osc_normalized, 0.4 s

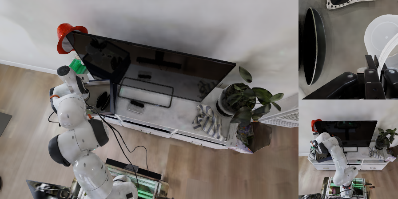R 522 466 220, 0 9 -100, 16 98 9, 5. Camera 253 -111 1329, 30 8 -95, 27 -96 0

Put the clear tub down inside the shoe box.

[-0.001, 0.001, -0.158, 0.000, 0.000, 0.000, 1.00]
